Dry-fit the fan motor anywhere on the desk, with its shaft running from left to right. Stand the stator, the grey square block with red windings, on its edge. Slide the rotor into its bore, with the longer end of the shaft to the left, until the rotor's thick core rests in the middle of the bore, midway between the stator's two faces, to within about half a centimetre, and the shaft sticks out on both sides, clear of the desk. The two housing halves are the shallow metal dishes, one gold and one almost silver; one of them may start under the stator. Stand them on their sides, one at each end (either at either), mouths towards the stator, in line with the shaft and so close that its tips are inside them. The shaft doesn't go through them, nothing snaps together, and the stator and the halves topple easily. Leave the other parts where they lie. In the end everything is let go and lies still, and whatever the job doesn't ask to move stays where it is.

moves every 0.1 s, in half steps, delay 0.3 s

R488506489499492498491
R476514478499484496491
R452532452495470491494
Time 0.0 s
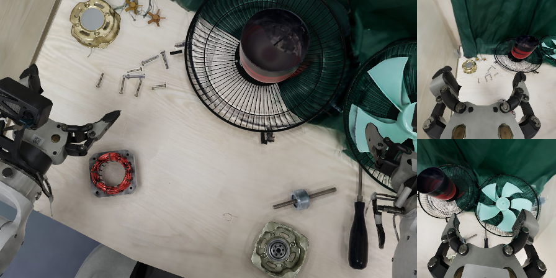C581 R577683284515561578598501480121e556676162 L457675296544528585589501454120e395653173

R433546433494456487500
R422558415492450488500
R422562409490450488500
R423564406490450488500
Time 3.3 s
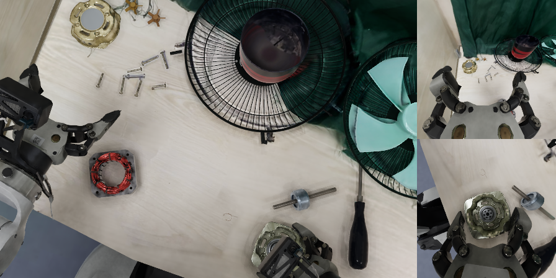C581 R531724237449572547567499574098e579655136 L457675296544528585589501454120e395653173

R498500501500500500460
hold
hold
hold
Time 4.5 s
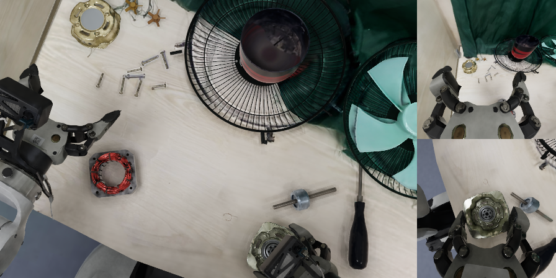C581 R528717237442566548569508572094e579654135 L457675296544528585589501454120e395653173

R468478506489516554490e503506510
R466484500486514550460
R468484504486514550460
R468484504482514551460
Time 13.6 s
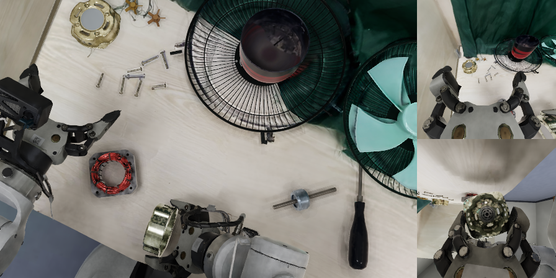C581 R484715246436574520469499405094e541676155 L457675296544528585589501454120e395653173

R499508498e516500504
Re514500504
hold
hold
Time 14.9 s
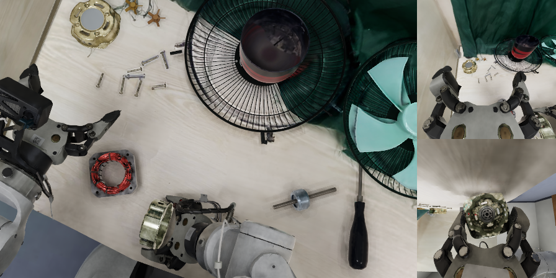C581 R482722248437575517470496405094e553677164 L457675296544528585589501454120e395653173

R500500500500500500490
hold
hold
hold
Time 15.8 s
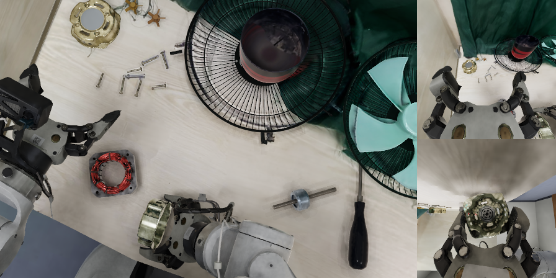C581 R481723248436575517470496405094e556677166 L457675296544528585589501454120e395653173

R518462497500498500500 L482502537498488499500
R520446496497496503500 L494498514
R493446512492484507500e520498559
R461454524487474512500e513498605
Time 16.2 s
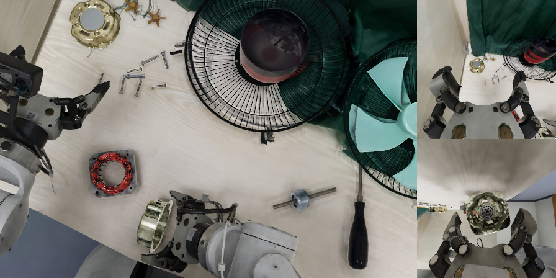C581 R483720247436575517470496405115e560676168 L452677307533533589594500466120e399660179

R435462541483464514500
R422470547481458512500
R421488562488464493500e454460671
R427508568494472475500e445438668
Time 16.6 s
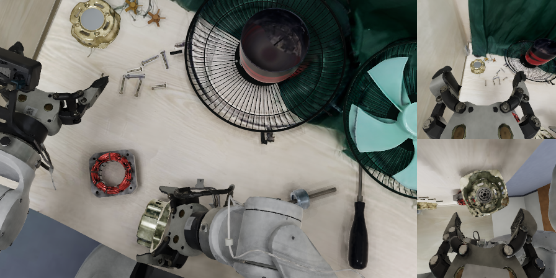C581 R480711248430571504481487403115e563676177 L451677308532533589594499467120e400661180

R449526572513478469500
R464536574529484472500
R483534553528490483500
R492522536525494492500e511476530
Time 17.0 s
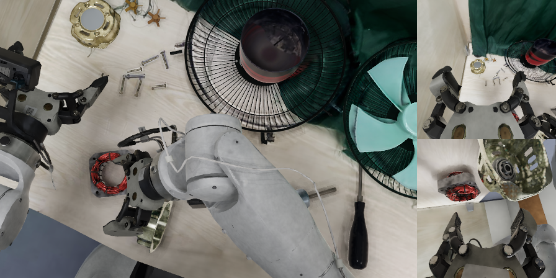C581 R463710261436574479506478403115e552669210 L451677308532533589594499467120e400661180

R501514516514498498500e524480522
R509508508505498496500
hold
hold
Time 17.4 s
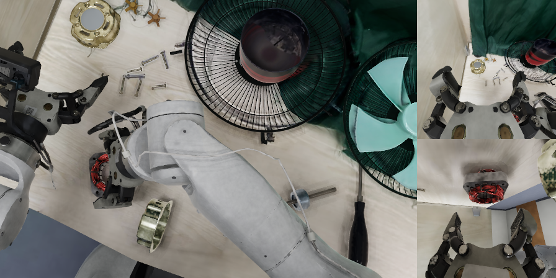C581 R459714271444582489510494401115e547664218 L451677308532533589594499467120e400661180

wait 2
R498508499
R498516499
R499520496
R496522495e511486515
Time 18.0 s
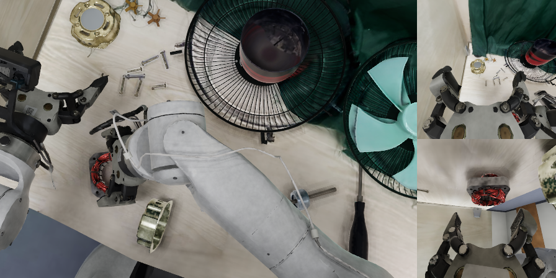C581 R460715272446584491511496401115e549663220 L451677308532533589594499467120e400661180

R497522497e513482521
R507524502501498496500
R505516503
R500512500
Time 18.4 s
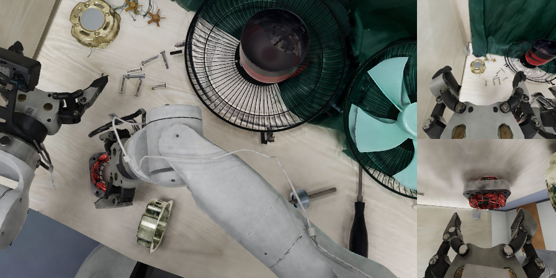C581 R458719271445583490511496401115e549662221 L451677308532533589594499467120e400661180

R498514499e506488513
R498520499502498499500e507486515
R502520501
R502518501
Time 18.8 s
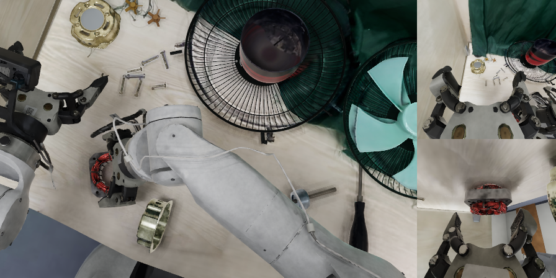C581 R459721271446584490512496401115e549661222 L451677308532533589594499467120e400661180

R498514499
R497514497e501490510
R497512497e502486514
R502506501500498500460
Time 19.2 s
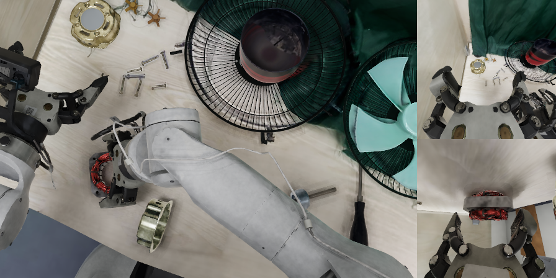C581 R459725271447584491512497401115e549659224 L451677308532533589594499467120e400661180

R502502501500498500460
R500500500500500500460
R500500500500500500460
R500500500500500500460
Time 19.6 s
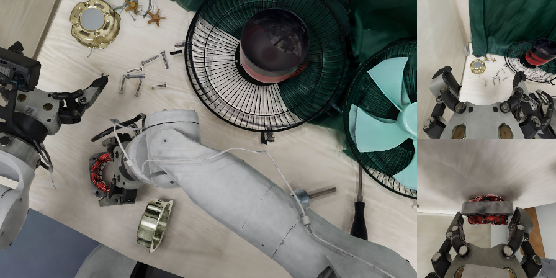C581 R458727271446584490513496401096e550657226 L451677308532533589594499467120e400661180

R500500500500500500460
hold
hold
hold
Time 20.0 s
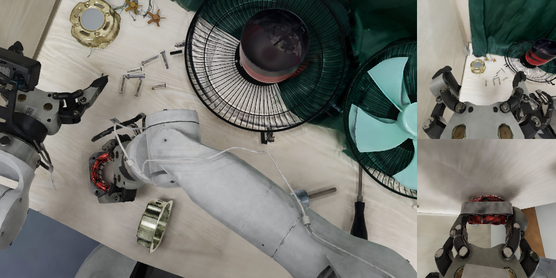C581 R458727271446584490513496401089e550657226 L451677308532533589594499467120e400661180

hold
R500482500502498499490
R500464500504498499490
R502450506517486495490
R501448510531472491490
R505454511538466486490
R507458508539464484490e519452534
R507458510541464483490e518444538
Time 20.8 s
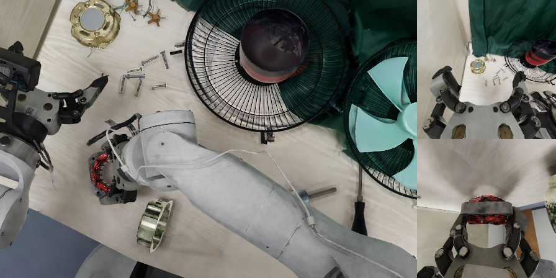C581 R459723271450586492517500401089e552656227 L451677308532533589594499467120e400661180

R510458512543462483490
R511460509541462483490
R510462505540464486490
R511464503542464487490e521440527
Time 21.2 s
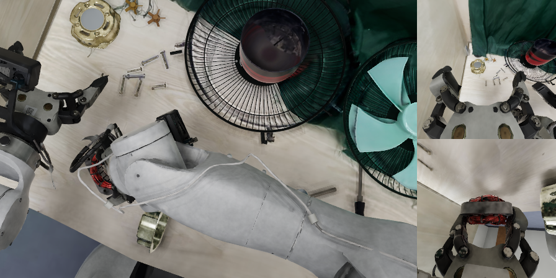C581 R461714273462592507546525415089e555647233 L451677308532533589594499467120e400661180

R514468498541462485490e521432529
R520468498543462485490
R522470497542464487490
R522474489541464490490
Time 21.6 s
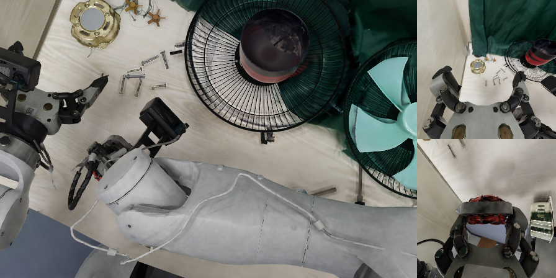C581 R463707274468591525569541440089e559638237 L451677308532533589594499467120e400661180

R523476487541464490490e522440512
R528478481539462490490e522434512
R530478482539458490490
R533480479537458491490
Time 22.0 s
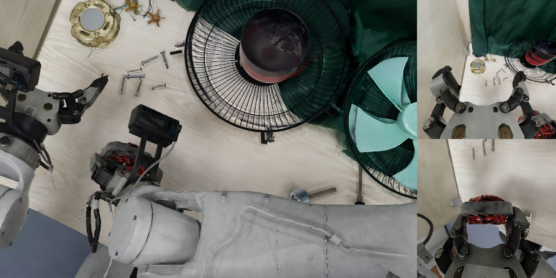C581 R467702272467584544584547473089e563629240 L451677308532533589594499467120e400661180

R537480476534458489490
R537480472531454491490
R537480472529452491490
R544482472526452490490
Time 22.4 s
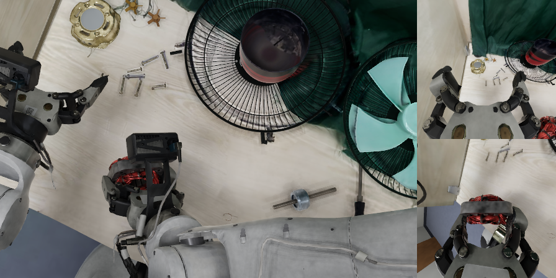C581 R472698267458573554590543512089e568616241 L451677308532533589594499467120e400661180

R543484470522452491490e526432484
R545492469522450491490e524444482
R545500469523450493490
R544512468522450495490
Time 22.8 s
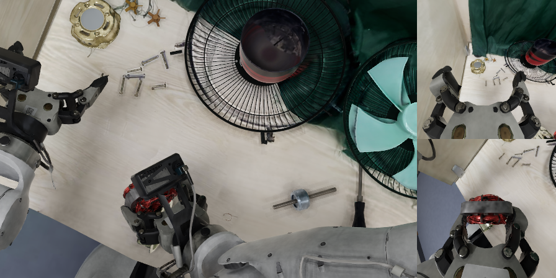C581 R479695259443566549580532550089e572603240 L451677308532533589594499467120e400661180

R542522466522452497490
R540548467527458498490
R537570464527464498490
R527590465521476500490e502588508
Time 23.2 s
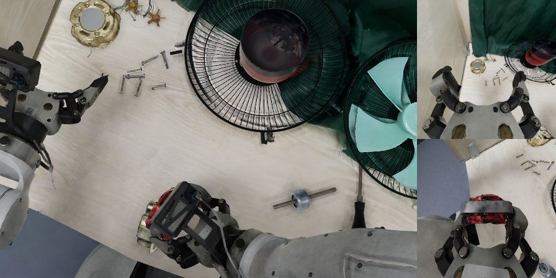C581 R487696251429561535556519580089e574595238 L451677308532533589594499467120e400661180

R516594470519484500490e509602501
R507570483509494501490
R500546492
R494516500
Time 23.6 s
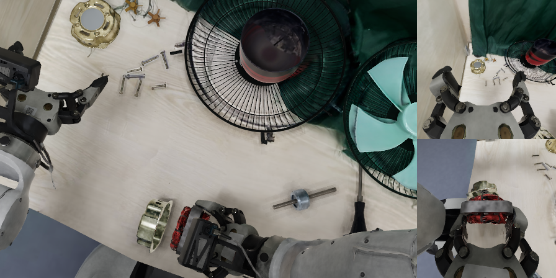C581 R494710244423557529536502593089e572604240 L451677308532533589594499467120e400661180

R493502498
R494496500
R494496500
R494496500
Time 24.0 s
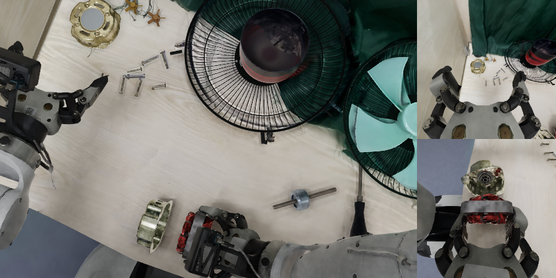C581 R495719243423556529535500594089e572613240 L451677308532533589594499467120e400661180

R496496499
R496496501
R498498501
hold
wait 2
